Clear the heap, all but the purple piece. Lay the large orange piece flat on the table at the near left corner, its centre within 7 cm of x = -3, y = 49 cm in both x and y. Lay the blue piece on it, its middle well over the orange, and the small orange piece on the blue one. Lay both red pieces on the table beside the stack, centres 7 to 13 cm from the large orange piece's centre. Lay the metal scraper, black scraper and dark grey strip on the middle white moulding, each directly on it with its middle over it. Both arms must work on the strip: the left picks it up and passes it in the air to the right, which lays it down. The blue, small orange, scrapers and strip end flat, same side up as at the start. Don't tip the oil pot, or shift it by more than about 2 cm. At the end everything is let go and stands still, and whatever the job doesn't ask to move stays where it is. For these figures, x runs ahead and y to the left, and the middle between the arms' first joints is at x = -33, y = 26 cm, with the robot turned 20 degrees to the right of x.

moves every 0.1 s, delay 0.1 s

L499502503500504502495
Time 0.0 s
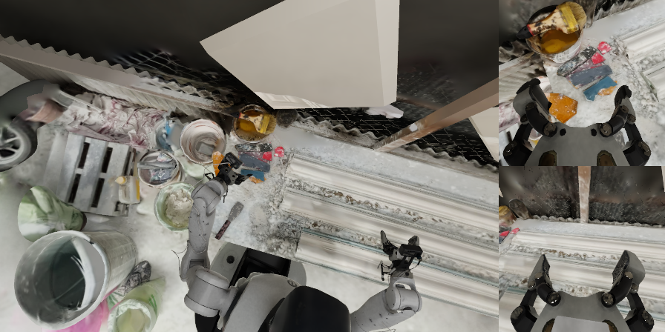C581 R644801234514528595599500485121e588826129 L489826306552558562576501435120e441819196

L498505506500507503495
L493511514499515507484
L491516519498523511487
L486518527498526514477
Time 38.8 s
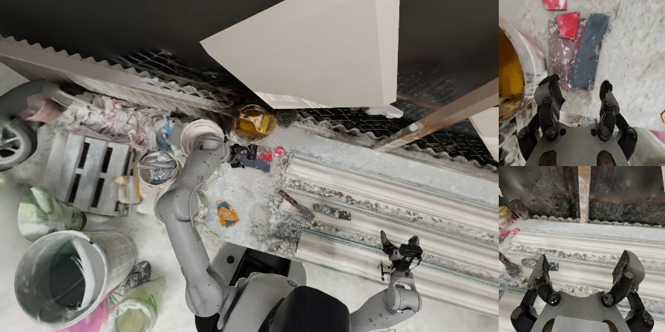C581 R644801234514528595599500485120e588826129 L492850315550587500490506401069e440745257

L501525500
L500520499
L500512498
L501505500499500500490
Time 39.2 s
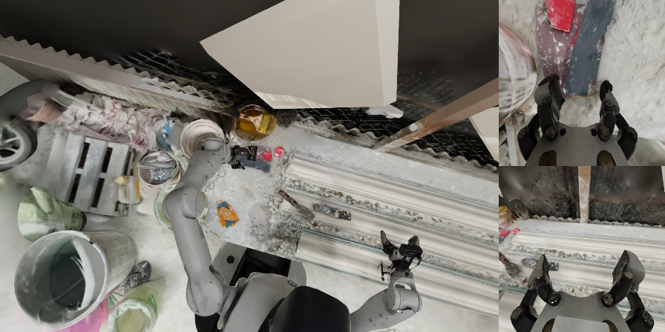C581 R644801234514528595599500485120e588826129 L493858315550587499490505401069e443750259

L501502500499500500490
L501501499499500500460
L501501498499500500460
L500498498500500500460
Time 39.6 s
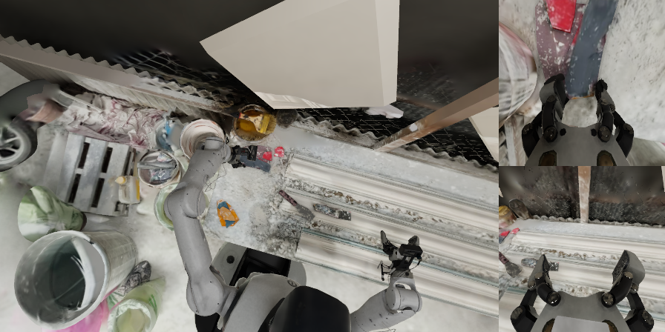C581 R644801234514528595599500485120e588826129 L493858315550587499490504401053e444751259

L500495498500500500460
L499484499500500500460
L499474500e495480497
L501475501e496481498
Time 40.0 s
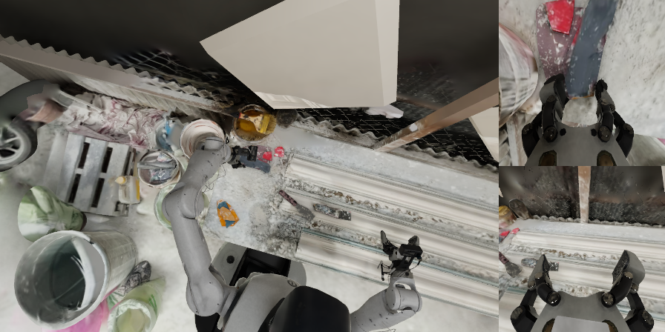C581 R644801234514528595599500485120e588826129 L493854315550587498490504401053e443748258

L500481501
L499491500
L499496500
hold
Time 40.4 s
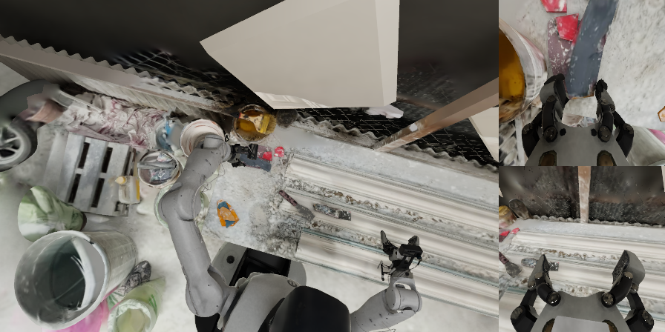C581 R644801234514528595599500485120e588826129 L493848315550587499490505401053e441743258

hold
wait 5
R495502501499497499500 L505499496
R490504502498495499500 L510498492
R478510505495489498491 L522495481500502500490
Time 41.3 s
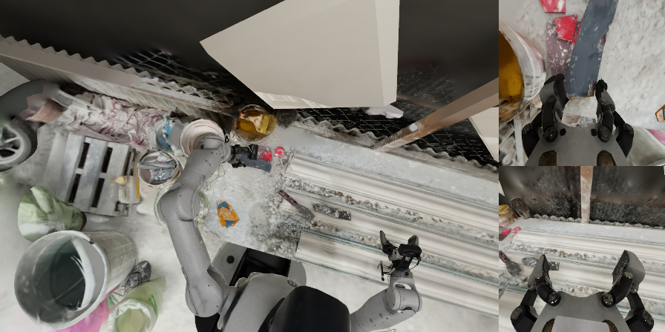C581 R642801235512529595599499488120e589826128 L494848314550587499490504401053e441742257

R468514507493484497491 L530493473
R458519508490479496486 L541490464499503499490
R451522510489475495490 L547489459499504499490
R449522511489473495485 L551488456500504499490
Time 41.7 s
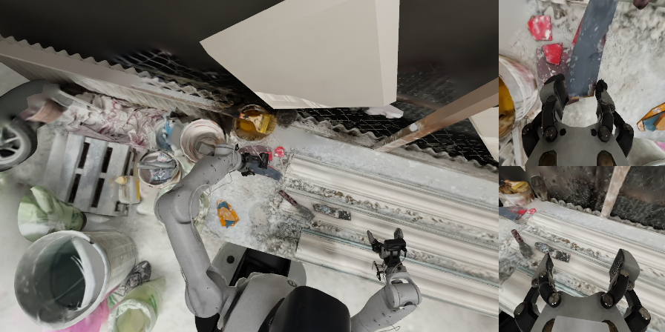C581 R627807237489539591599494514107e596823126 L506846302549587497488503401053e441737256

R449522511488473495489e545480500 L552487455500504499490e505493500
R450521510488474494485e550475505 L550487455499505500490e507497501
R450522509488473493490 L552487455499504499490
R449522510489473494485 L551489456500504499490
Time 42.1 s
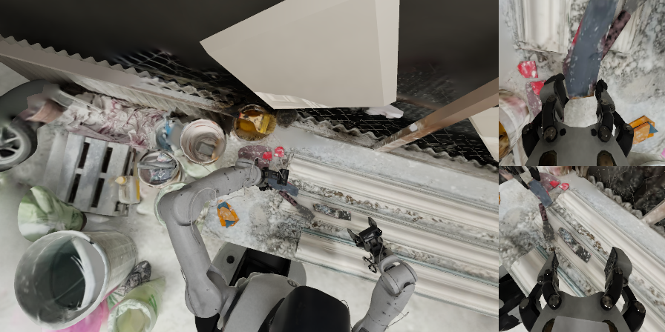C581 R605816242459555573585493552088e613816129 L526841285549587495484503401053e445734257

R450520511489474495490e532477538 L550488455500505499490
R457517510491477495488e528476537 L544489461500504499490
R466515508492480495493 L539491465500503500490e519503504
R476510506494487497494 L526494476e512506503
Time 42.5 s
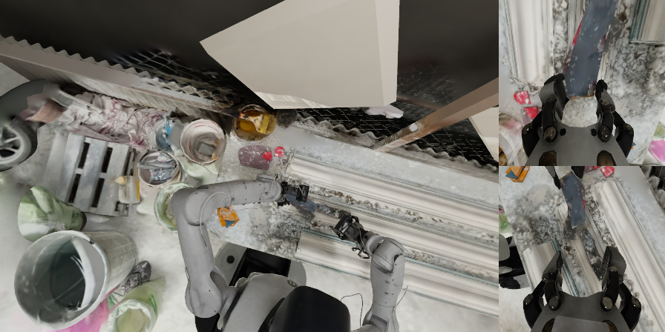C581 R586824245442568546560498580072e624808142 L545837268549587493480503402053e454731258

R485505505497492498500 L518496483499502499490
R493502502499496499500e510488506 L508499493
R498500501e510489500 L504500498
R503501500
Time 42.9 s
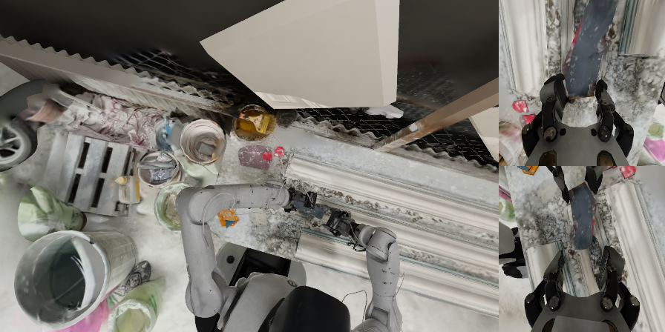C581 R580826246439570537552500586068e626805149 L550836263549586491479502402053e457733259

hold
hold
hold
hold
hold
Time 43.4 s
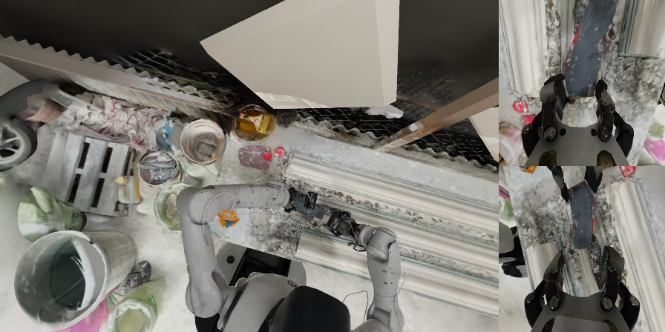C581 R580826246439571537552500586068e626804149 L551836263549586491478502402053e457733259

hold
R496506503
R491511506
R482518509e498501507
R478524511e497501509
R484520507
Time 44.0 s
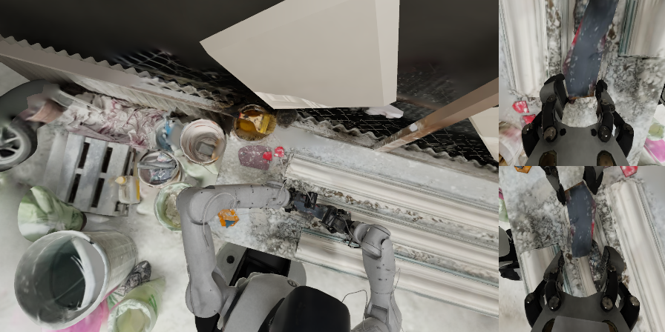C581 R576832250440571537552500585068e625806151 L551836263550586491478502402053e457733259

R488511505
R494504503499500501482
R497502500499500501482e506493501
R499500500500500500460e509491500
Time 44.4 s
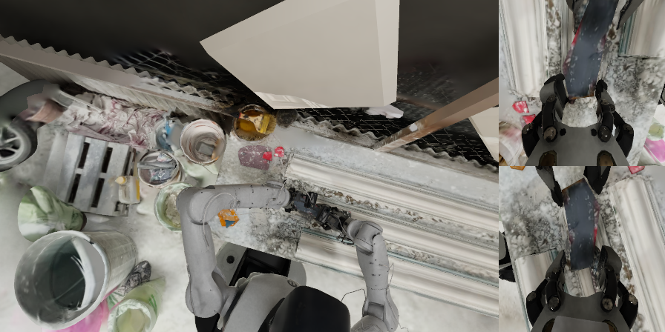C581 R572836252439571536552501585057e624806153 L551836263550586491478502402053e457733259

R501500499500500499460
R500499500500500500460
R500499500500500500460
R500500500500500500460
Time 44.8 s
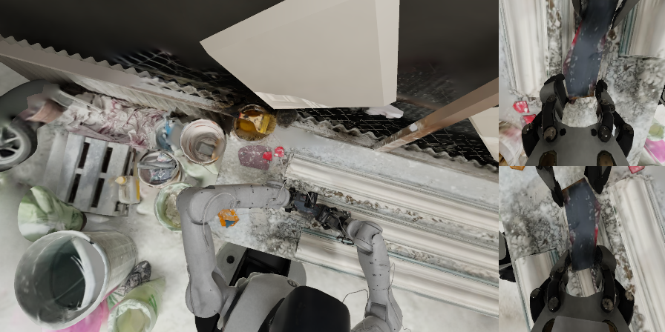C581 R572836252440571536552501585044e625805153 L551836263550586491479503402053e457733259

hold
L499500499500500500524
L499500499500500500524
L496493500500500500519
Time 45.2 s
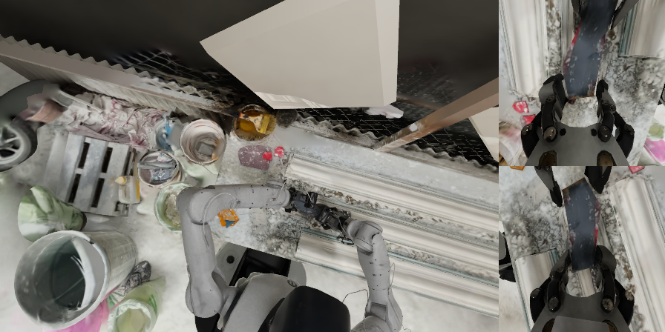C581 R572836252440571536552501585044e625804153 L551836263550586491478502402063e457732259

L492487503
R506500498 L486482517500496501500
R512501496e510491492 L480481531500492502500
R529503490500502500490e515487483 L484498552501485503500
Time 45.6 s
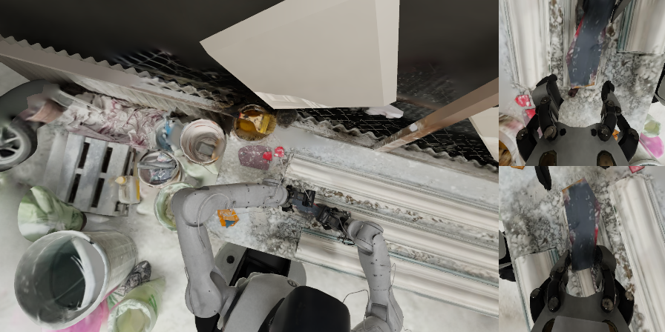C581 R574836251439571536552501585044e627803152 L546831266548587492481501402075e453731258

R542506485500503499490 L489517564501480505500e503520506
R555508482500504500490 L490527566500479506500e511528509
R561508479499504500490 L493526564499479504500
R566509478499505499490 L493525566499480505500
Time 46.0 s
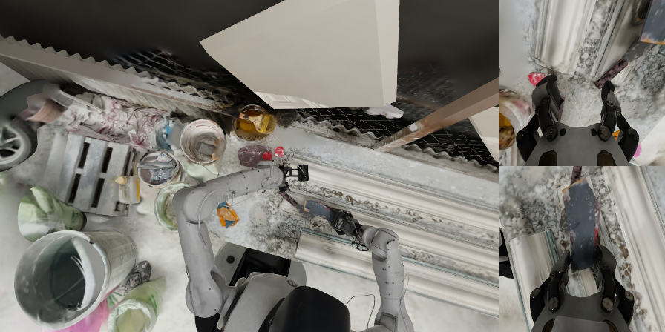C581 R591838245440571539554500584044e633797143 L541837291543590504509501400075e454737259

R564508479500505500490 L492526567498480505500
R565509478499505500490e528443481 L494523561499482504500e528537504
R567510476498505498490 L493522554499483504500e529539501
R573509474499505497490e521429499 L497515536499488502500
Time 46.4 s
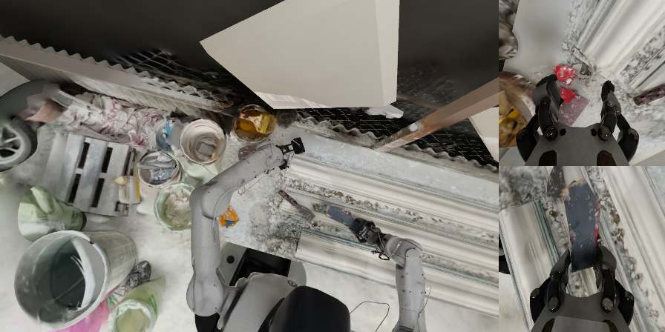C581 R614841237441569542559501581044e640783135 L538846317534593513535500406075e465748261

R580508472499505498490e514435507 L499509523500493501500
R581506472500506498490e509444513 L500504511500496501500
R587505470500506498490e506451516 L500502504
R577503473499506497490e503464514
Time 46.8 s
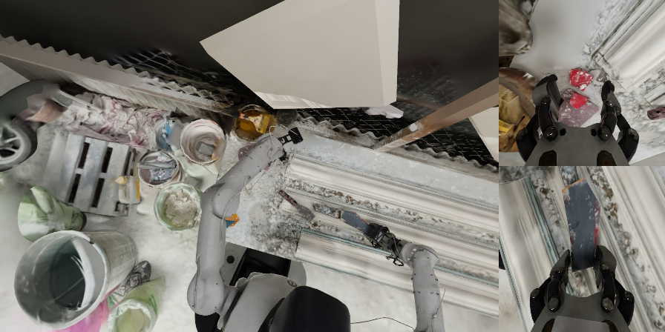C581 R631844231442569544561501579044e645766137 L537850325530594515544500410075e472756261

R561500478499505497490e502475512
R533499489499503497490
R507500498
hold
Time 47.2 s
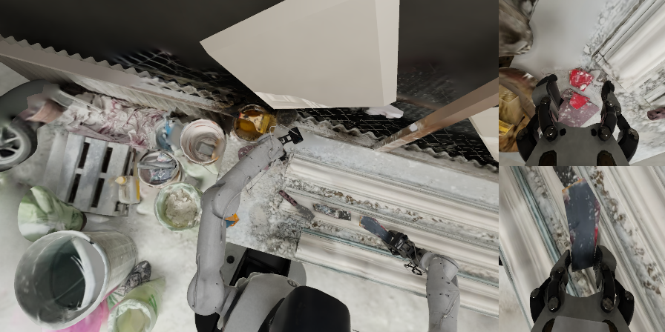C581 R650845225446571546565500576044e646758140 L537850325530594515544500410075e472756261

hold
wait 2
R500504504498499499490
R502508508496499498490
R503512510495500498490
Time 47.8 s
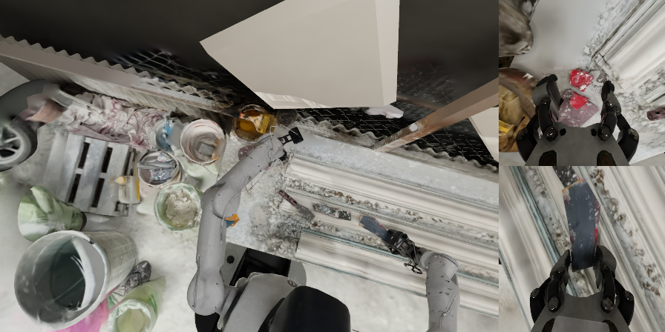C581 R650846226447572545565501576044e646758142 L537850325530594515544500410075e473756261

R504515510495500497490
R503513505497500498490
R501510501
R501506499e498495510
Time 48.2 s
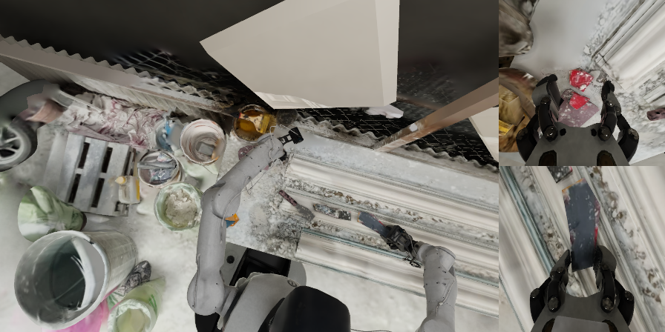C581 R650850229449576541565503576044e645758150 L537850325530594515544500410075e473756261

R501503500e498492511
R502503497499499499516
R502503497499500499516
R502503498499500499513
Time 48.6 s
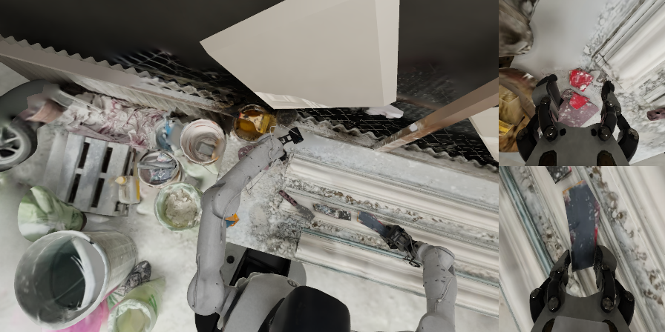C581 R650851230448575542565503576050e645757152 L537850325530594515544500410075e473756261

R501503498e499497504
R500502497
R500502497
R500502497
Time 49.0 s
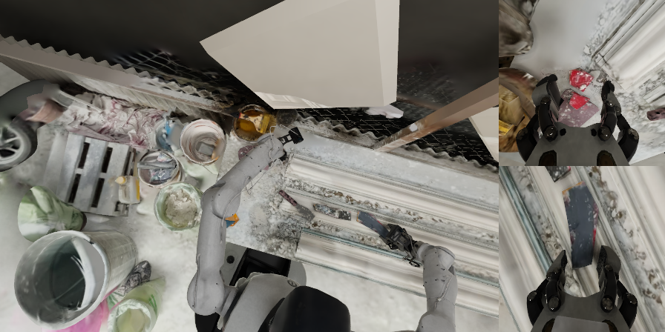C581 R651851230449575542565502576058e644756153 L537850325530594515544500410075e473756261

R500502498
R500502498
R500502498
R500502498
R500502498
R500502498
R500502498
R500502498
R500502498
R501496498 L501506500500501500500
R501490498 L501513500500502499500
R507476495 L500521500
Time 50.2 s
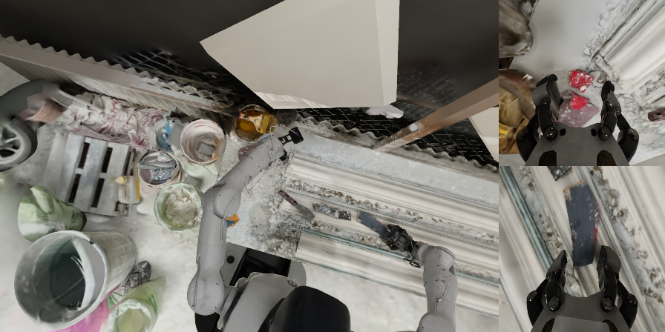C581 R651851228449576540565503576058e644755152 L538851325531594515543500410075e473757260

R513463494 L498525500
R520460491e496465503 L499520499
R521461489 L499513500
R518471492 L499506501500501501490
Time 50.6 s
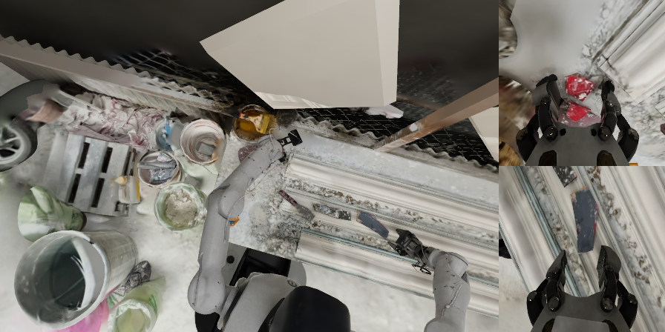C581 R656839224448575540565504576058e644747151 L538859325532594514543500410075e476763259

R512480496e495483506 L498503500500501501490
R505489500 L498501500500500501460
R503494502 L498501500500500500460
R501495504 L499498499500500500460
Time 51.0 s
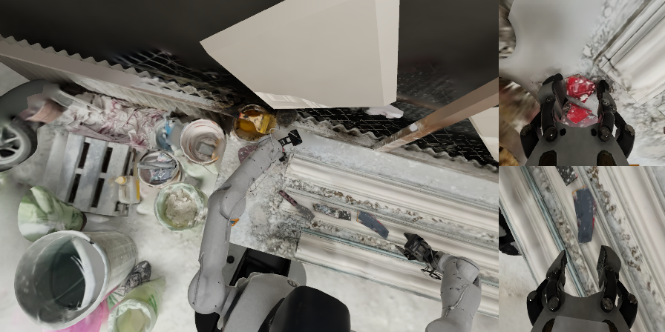C581 R659833221449576540565504576058e643740153 L538860325531594514542500409058e477764259

R501495504e495492514 L499494500500500500460
R500496504e493490517 L499483501500500500460
R502497502 L498474502
R500497502 L500475502
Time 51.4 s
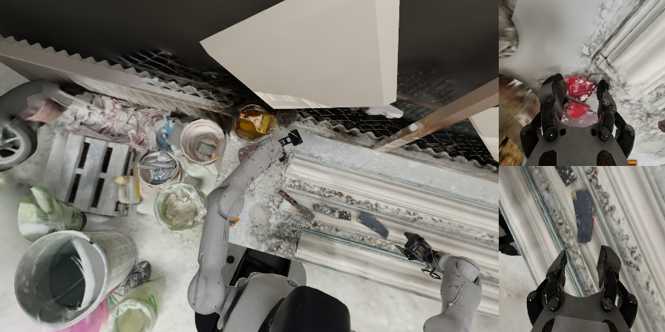C581 R660833221449576540565503576058e641738156 L538856325531594514542500409058e476761260

R500497502 L501481501
R500498501e494494515 L501490500
Re495495514 L500495501
R501502498
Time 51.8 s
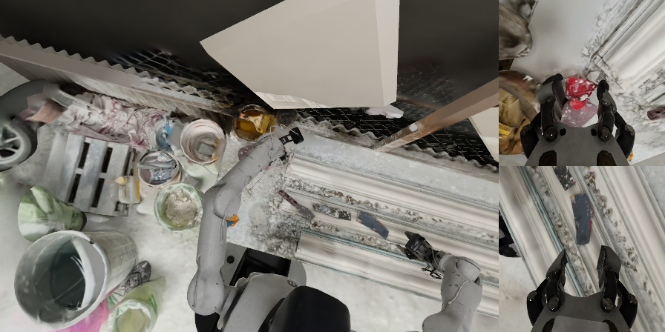C581 R660832222449575541565502576058e641737158 L538850325531594514542500409058e473756261

hold
hold
hold
hold
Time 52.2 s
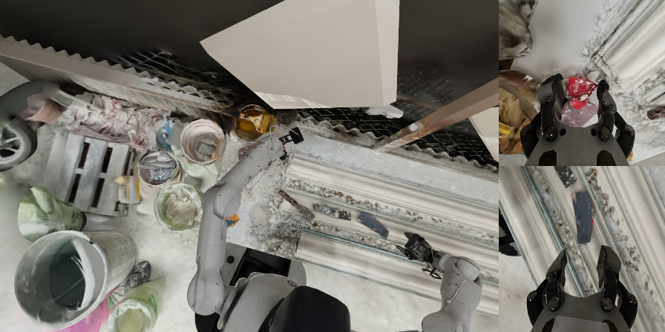C581 R660832222449576541565503576058e640737159 L538850325531594514542500409058e473756261

hold
hold
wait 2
L495500495
L490500489
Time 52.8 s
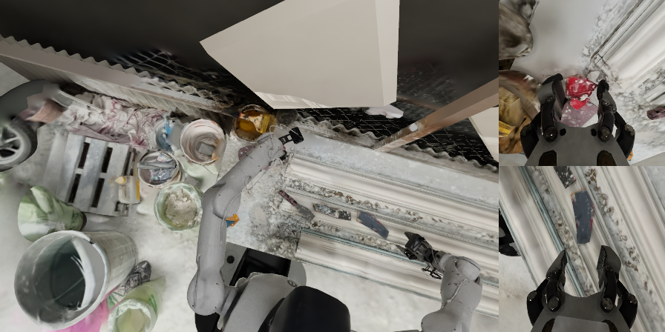C581 R660832222449576541565503576058e640737159 L537850325531594514542500409058e471755261

L477501476
L468501464
L459501453
L456500448
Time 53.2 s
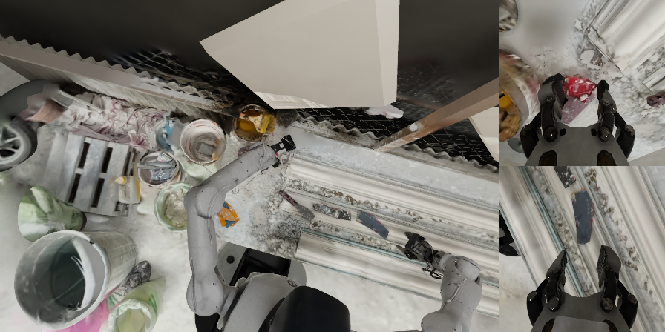C581 R660832222449576541565503576058e640737159 L527850314531594515543500410058e456749260

L454500445e436494482
L455500445e437500477
L457500444
L457500445
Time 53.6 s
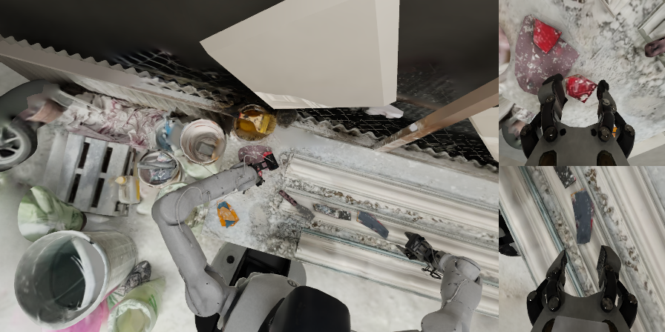C581 R660832222449576541565503576058e640737159 L508850293531594515543501410058e431745253

L458505448
L460510451
L474519467e474513477
L487525482e493513494
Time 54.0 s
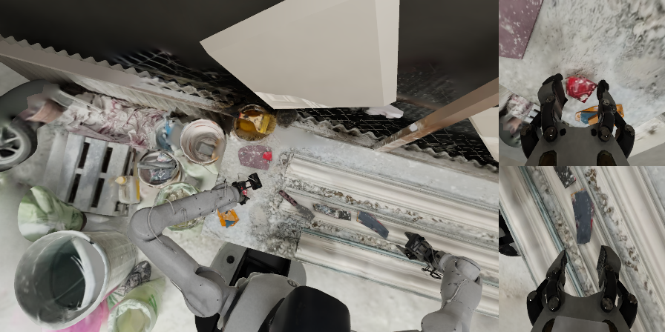C581 R660832222449576541565503576058e640737159 L491852275531594515542501409058e413747241

L495520492
L497514497
L499508500
L499504499
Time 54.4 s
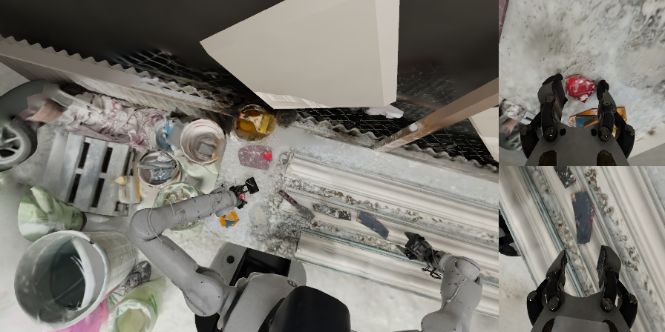C581 R660832222449576541565503576058e640737159 L489859272532594515543500410058e412750240

L499502499500501501516
L499502499500501501516
L499502499500500500513
L499502499
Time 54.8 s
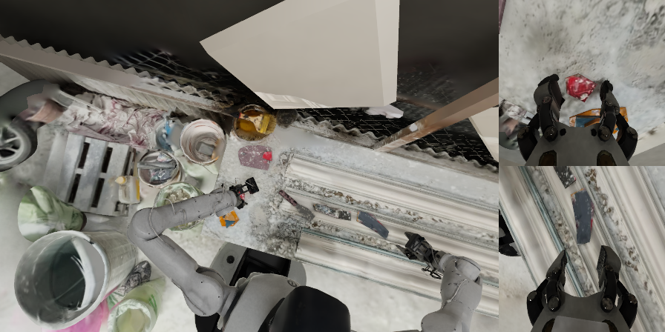C581 R660832222449576541565503576058e640737159 L489859272531594515542500409071e412750240

hold
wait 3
L500494500
L500487500
L509476510500504500500
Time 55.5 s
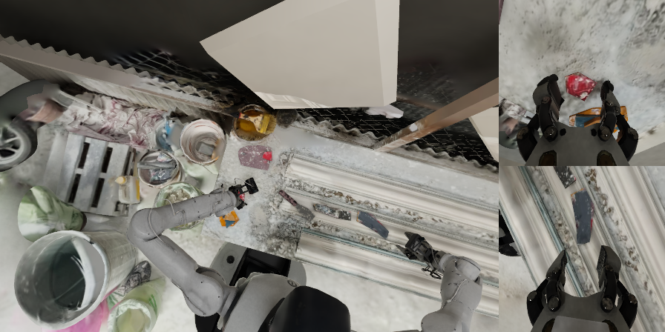C581 R660832222449576541565503576058e640737159 L488859271531594514543500410072e412749240

L517468521500507500500
L529474540501508500500
L537485551501510500500
L539493557502510501494
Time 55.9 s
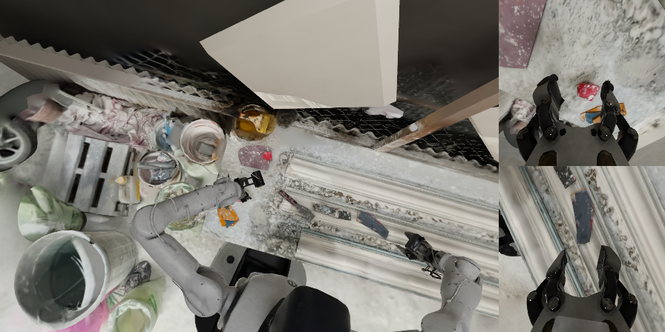C581 R660832222449576541565503576058e640737159 L496850281531594510533499406072e418747244

L538497557501509501494e548509530
L538499555500510501494e550516526
L539500554500509500500
L535500548501508500500
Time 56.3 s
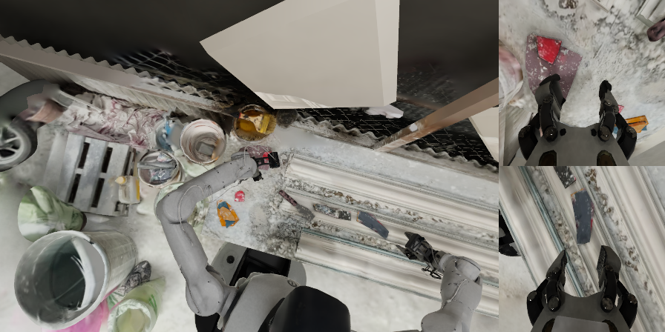C581 R660832222449576541565503576058e640737159 L512848303531595505518499402066e438749257

L530499543501507501500
L520500529500505501500
L514499519501503500500
L506500509
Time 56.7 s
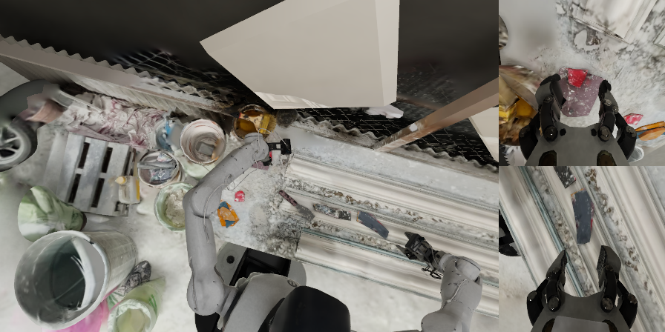C581 R660832222449576541565503576058e640737159 L522848318530595502508500400065e457754261

L503500502
hold
hold
hold
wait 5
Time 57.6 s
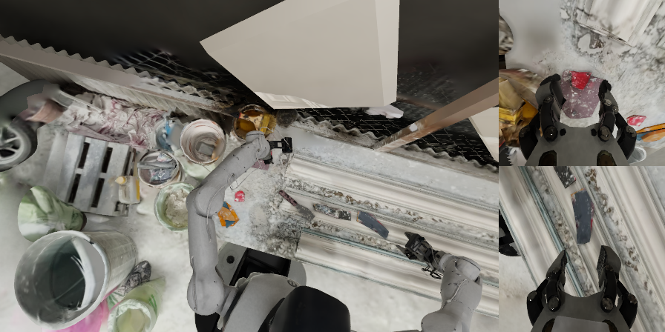C581 R660832222449576541565503576058e640737159 L524848319531595503507500400065e460755261

L501506501500501500500
L501513501500503500500
L501521501499503500500
L500526501
L499521500
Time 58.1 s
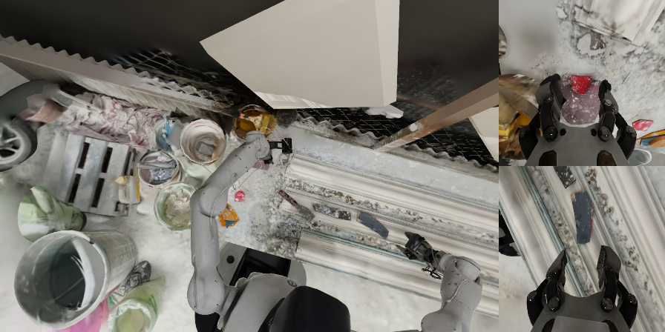C581 R660832222449576541565503576058e640737159 L524854320532595501504500400065e463759261

L499513499
L500505500500501501487
L500502500500501501487
L500501500500500500460
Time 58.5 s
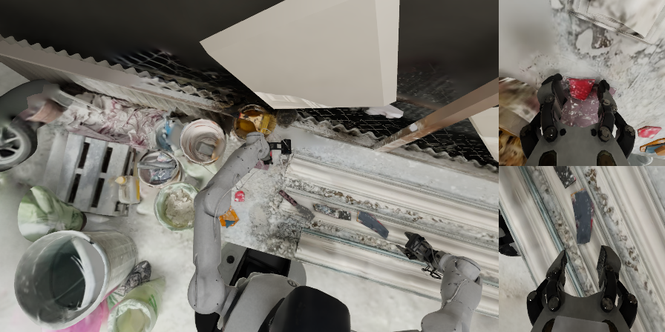C581 R660832222449576541565503576058e640737159 L524859320531595501504500400057e465762261

L500501500500500500460
L499497500500500500460
L499493500500500500460
L500483501501500500460
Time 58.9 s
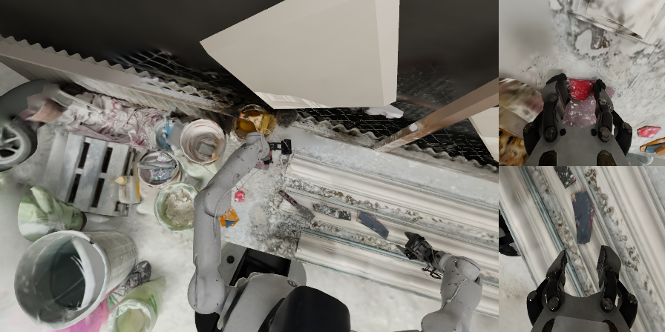C581 R660832222449576541565503576058e640737159 L524858319531595501504499400046e465761261

L500475501
L501476501
L502481501
L502490500
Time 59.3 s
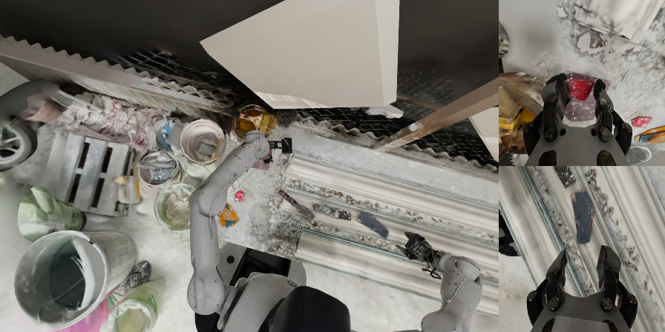C581 R660832222449576541565503576058e640737159 L524850319531595501504500400046e461757261

L501495501
hold
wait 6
L498500493
L495500485
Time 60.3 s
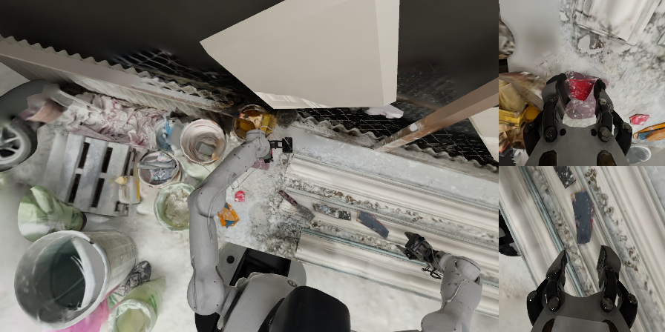C581 R660832222449576541565503576058e640737159 L524848319531595502504500400046e459755261

L488500468
L483501453
L479501439
L479500432
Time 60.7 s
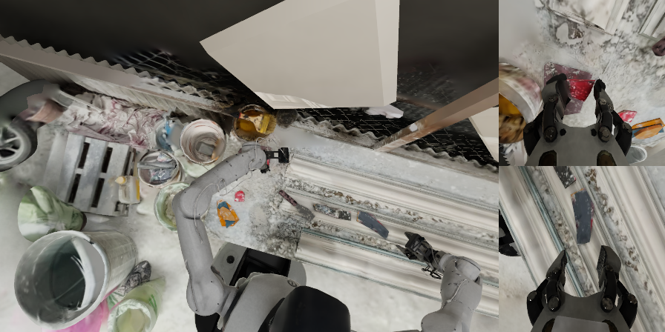C581 R660832222449576541565503576058e640737159 L519848305531595503505501400046e446751259

L478500429e448503479
L478500429e451508476
L479500429
L479500429
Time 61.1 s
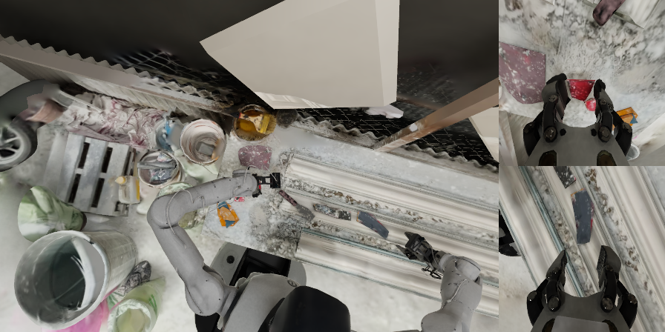C581 R660832222449576541565503576058e640737159 L509848278531595503504501400046e425750250

L479507432
L480513436
L486522456e487513488
L493528476e499515499
